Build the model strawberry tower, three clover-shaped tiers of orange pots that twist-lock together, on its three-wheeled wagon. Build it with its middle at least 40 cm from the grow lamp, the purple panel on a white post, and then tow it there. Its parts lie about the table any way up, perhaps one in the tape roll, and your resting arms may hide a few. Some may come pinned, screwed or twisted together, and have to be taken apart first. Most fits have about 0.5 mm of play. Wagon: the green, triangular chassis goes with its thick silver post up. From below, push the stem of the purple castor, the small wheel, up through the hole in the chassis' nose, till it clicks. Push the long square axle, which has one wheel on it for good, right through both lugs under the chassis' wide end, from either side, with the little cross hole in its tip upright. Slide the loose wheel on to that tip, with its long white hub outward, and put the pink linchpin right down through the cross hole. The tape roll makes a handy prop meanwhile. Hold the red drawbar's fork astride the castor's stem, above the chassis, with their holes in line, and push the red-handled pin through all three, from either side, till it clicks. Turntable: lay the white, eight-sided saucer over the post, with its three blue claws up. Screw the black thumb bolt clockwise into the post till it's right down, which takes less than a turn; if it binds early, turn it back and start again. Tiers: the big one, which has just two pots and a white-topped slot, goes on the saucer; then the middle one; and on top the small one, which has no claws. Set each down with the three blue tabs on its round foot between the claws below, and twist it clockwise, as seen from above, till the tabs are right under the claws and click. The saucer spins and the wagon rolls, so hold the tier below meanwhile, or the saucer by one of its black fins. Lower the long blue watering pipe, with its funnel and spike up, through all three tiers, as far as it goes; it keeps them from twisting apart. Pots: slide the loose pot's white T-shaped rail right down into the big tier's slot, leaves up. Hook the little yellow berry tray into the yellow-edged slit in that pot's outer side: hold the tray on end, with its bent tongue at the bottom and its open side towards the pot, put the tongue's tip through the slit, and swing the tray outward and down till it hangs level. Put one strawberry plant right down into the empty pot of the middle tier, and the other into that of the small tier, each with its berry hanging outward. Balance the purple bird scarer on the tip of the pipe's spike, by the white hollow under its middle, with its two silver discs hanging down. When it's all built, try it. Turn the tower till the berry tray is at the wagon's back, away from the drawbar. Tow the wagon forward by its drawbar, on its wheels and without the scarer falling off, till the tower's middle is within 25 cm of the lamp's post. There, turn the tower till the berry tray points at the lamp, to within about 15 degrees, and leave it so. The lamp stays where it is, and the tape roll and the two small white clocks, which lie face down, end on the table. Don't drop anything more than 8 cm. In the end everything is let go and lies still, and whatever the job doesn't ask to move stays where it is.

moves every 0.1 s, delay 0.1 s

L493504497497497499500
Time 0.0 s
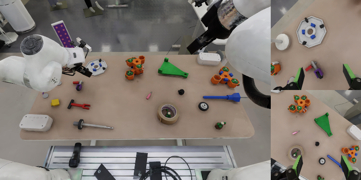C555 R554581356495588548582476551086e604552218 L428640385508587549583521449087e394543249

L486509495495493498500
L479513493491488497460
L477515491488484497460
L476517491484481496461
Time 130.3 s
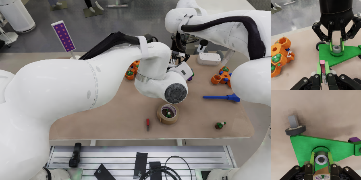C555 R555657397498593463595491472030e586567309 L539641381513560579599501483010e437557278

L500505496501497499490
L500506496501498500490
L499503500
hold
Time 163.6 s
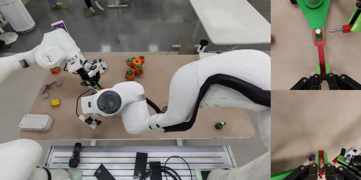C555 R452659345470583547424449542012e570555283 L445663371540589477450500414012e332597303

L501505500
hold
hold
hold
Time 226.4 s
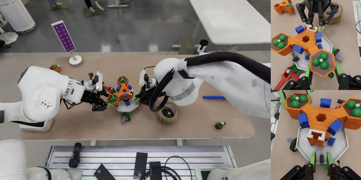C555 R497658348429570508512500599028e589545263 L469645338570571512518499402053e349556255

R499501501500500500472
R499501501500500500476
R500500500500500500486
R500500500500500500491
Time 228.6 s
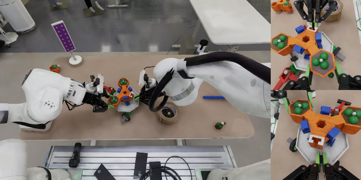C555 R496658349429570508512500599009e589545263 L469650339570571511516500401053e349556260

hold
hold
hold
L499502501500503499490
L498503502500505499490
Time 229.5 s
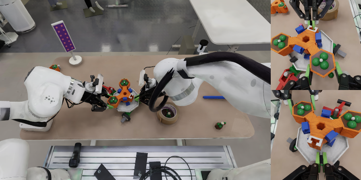C555 R497658349429570508512500599009e589545263 L468652340571570504506500400053e348557264

L498504502500505500490
L498503501499504500490
hold
hold
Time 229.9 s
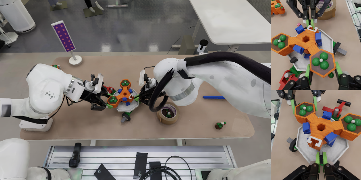C555 R497658349429570508512500599009e589545263 L467653341572569501501500400053e348558266

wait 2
L499501500500501501490
R500500500500499500491 L499501501500502501490
R500500501 L499501501500503501490
R500500501500498500491 L499501502500504500490
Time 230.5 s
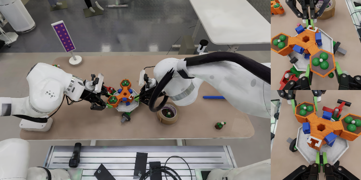C555 R497658349429570508511500599009e589545263 L467653341571570500499500400053e349557267

R500500501500497500491 L498501503500505500490
R500500502500497500491 L498501503500506500490
R500500502500497500491 L498501503500507500490
R500500502500497500491 L498501504500507500490
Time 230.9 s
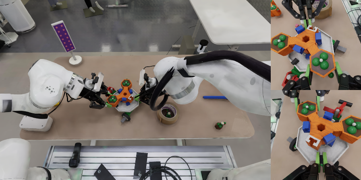C555 R497658349429570506508500600009e589545264 L466653343571570494491501400053e349557269

R500500502500496500491 L498501504499508500490
R500500502500495500491 L498501505500509500490
R500500502500495500491 L498501505500509500490
R500500502500496500491 L498501505500509500490
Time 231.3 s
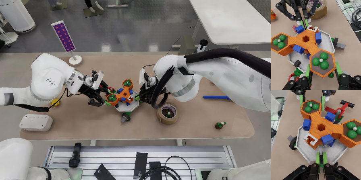C555 R497658350429570502503500600009e589545266 L466653344570570486480501402053e350558273

R500500502500496500491 L499501504500508500490
R500500502500496500491 L499501504499508500490
R500500502500497500491 L499501504500507500490
R500500502500497500491 L499500504500507500490
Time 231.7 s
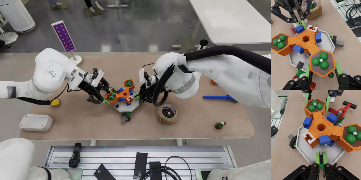C555 R497658350429570498498500600009e589546267 L465653346568570478469501405053e351558278

R500500502500497500491 L500501503500507500490
R500500502500497500491 L500501504500506500490
R500500502500497500491 L500500503500506500490
L500500503500505500490
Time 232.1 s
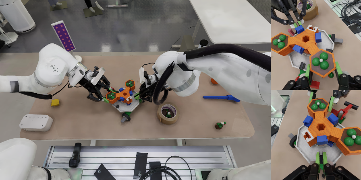C555 R497658351429570496495500600009e589546269 L465653348566570473462501408053e353558281

R500500501500497500491 L500501502499504500490
L500501502500504500490
L500501502500504500490
R500500501500498500491 L500500502500503500490
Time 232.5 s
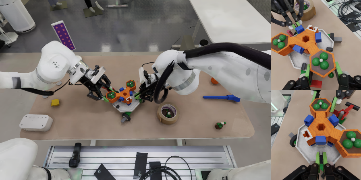C555 R497658351429570495493500600009e588546270 L465653349565570469457500410053e354558284

L500501501500503500490
L500501501
hold
hold
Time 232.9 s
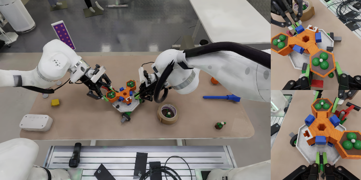C555 R497658351429570493491501600009e588546270 L465653349564570468455500411053e355558285

hold
hold
R500500501500499500516 L501501499500501500516
R500500501500499500516 L501501499500501500516
R500500501500500500516 L500500499500501500516
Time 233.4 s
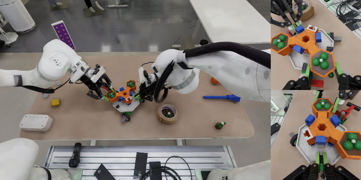C555 R497658352429570493490500600019e588546270 L465654349563570467454500411057e355558285

R500501499500500500506 L499499502500500500511
L499498502
hold
hold
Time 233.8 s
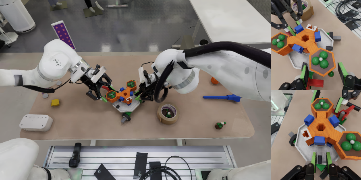C555 R497658351429570493490500600025e588546270 L465654349563570467454500411069e355558285

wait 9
L490489505
L480478510
L464473516502494502500
L457478517504489505500
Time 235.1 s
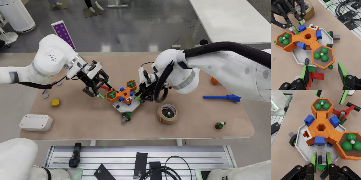C555 R497658351429570493490500600025e588546270 L458646354564571470456501410069e353558280

L454490516506485507500
L454497517506484508500
L455504518506482509500
L455505517506481510500
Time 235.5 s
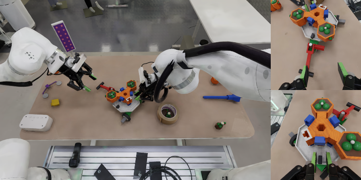C555 R497658351429570493490500600025e588546270 L438644363560579491479505402069e351556266

L456507517506480511500
L456508517505479511500
L457508518503479511500
L457507518502479510500
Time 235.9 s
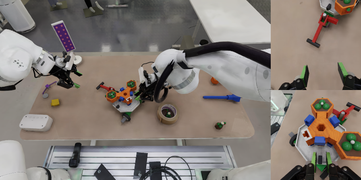C555 R497658351429570493490500600025e588546270 L420646371547587513508511401069e356552255

L457507520500479510500
L457507521499479509500
L457507523498479509500
L457506525498479508500
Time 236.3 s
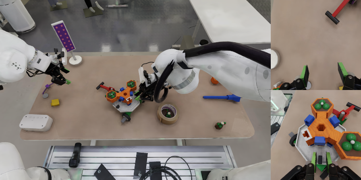C555 R497658351429570493490500600025e588546270 L402648380530592525537513408069e365548255

L458506526496479506500
L458506528496479504500
L458505530495480502500
L458506529495481501500
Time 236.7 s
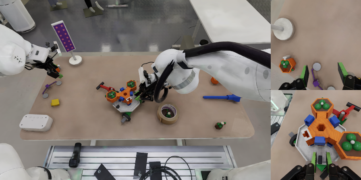C555 R497658351429570493490500600025e588546270 L384650392516595527562512423069e378545265

L458506531494482499500
L457506532495483498500
L460509532496485497500
L463512530497487496500
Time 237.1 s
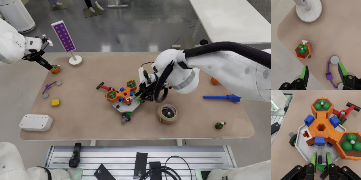C555 R497658351429570493490500600025e588546270 L367652405511597524581505441069e393547283

L472519524498490496500
L480522521498493496500
L493523513499496498500
L499522509e500510517
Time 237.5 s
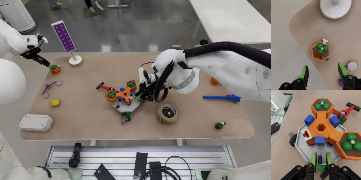C555 R497658351429570493490500600025e588546270 L359660413512597522587500451069e405555299

L502513504e497503505
L498505501
L498501498
L500501499
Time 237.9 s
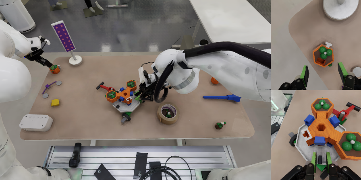C555 R497658351429570493490500600025e588546270 L359663414512597523587500451069e405557302

L500502499
L499502499
L499502499
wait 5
L502506502497500501500
L504511503494500503500
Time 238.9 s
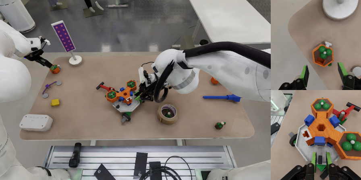C555 R497658351429570493490500600025e588546270 L359664414512597521587500451069e406558303

L505514504493499504500
L504511504496499503500
L502508501
L501507501498500501500
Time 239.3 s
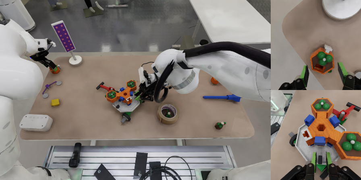C555 R497658351429570493490500600025e588546270 L361669415508599515587501451069e409561308

L501507502
L501507502
L500506501
L500506501
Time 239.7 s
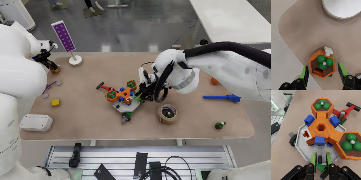C555 R497658351429570493490500600025e588546270 L361672415507599513587501451069e410563309

L501504501
L501502501
hold
hold
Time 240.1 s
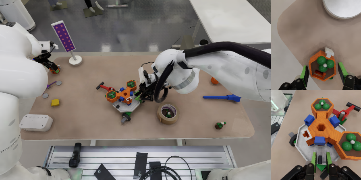C555 R497658351429570493490500600025e588546270 L361673416507599513587501451069e410563310

hold
L500499500501500499460
L500499500501500499460
L500499499500500500460
L501500499500500500460
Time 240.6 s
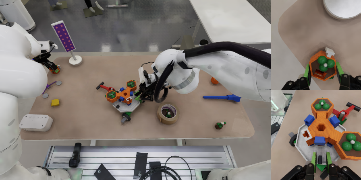C555 R497658351429570493490500600025e588546270 L361673416508599514587500451053e409563310

L501500500500500500460
L500500500500500500460
L500500500500500500460
hold
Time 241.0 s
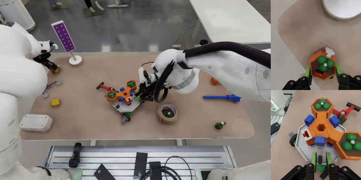C555 R497658351429570493490500600025e589546268 L361673416507599514587500451053e409562309

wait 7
R512488502 L500485500
R524477503 L500469500
R543477509500500495500 L495448496
R551488513500499490500 L489440491
R551507519499500482500 L495448474
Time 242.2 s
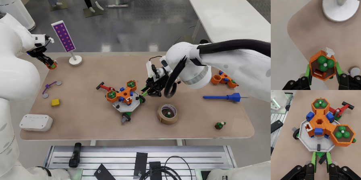C555 R511651355434575495491499600025e592545263 L359655415508599515587501451053e406557301

R547515521498502478500 L506459460498500500490
R545519521498503475500 L525480450495495498490
R544518520498502475500 L532491451493490496490e446477438
R549508516498501475500 L536498453490488497490e441487446
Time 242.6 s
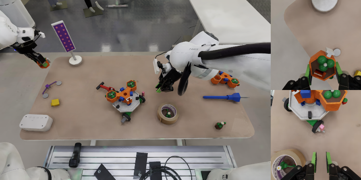C555 R531657362461592494494504600025e593545264 L367645397511599508590494458053e393547282

R552499513499501475500 L533496455490486498490
R555485505501499479500 L533499455489484499490
R555477499502497482500 L535500458489484501490
R552468493504497487500 L533500458489483504490e492500476
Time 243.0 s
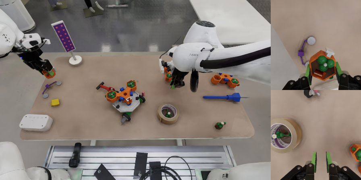C555 R552653365490599494494505600025e593545262 L381645378513599495597487480053e377545266

R548466491505498489500 L532500459490482506490
R540470490504498494500 L533499460492482508490
R534474490502498497500 L533498460492482509490
R525481494 L534498464495481511490
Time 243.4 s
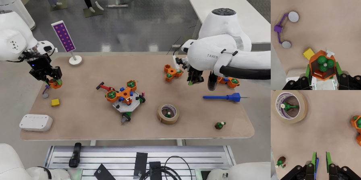C555 R569640361500600500491500600025e595544249 L395645361506599484600496508053e374545257

R520485495 L536498467497481512490
R510493498 L539499469501481512490
R505498500 L539498469502480512490
R502501501 L541497473505480512490
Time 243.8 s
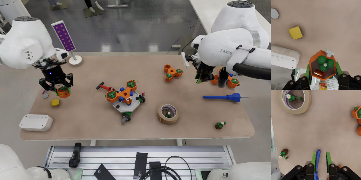C555 R573636359500600500491500600025e596544244 L411645347494598483592512536053e374545251

R502501501 L542497476507481512490
R502501501 L543497479510481511490
L544497480511481509490e513499488
L545497481512482507490e513499488
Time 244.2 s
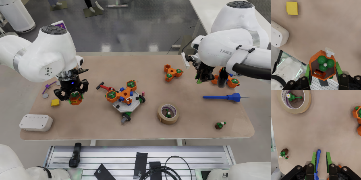C555 R574636360500600499491501600025e596544244 L430644337482598493576518562053e377545246

L546497481513482505490
L547497481513483504490
L549497480513484502490
L552497480511486501490
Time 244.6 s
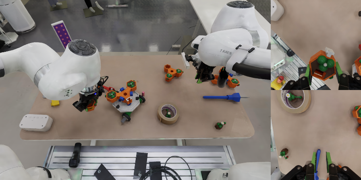C555 R574636360500600500491501600025e595544245 L449642329477597506557508582053e382545243

L554497479510488500490
L558496477505492500490
L560495477502496500490
L563496481499497500490
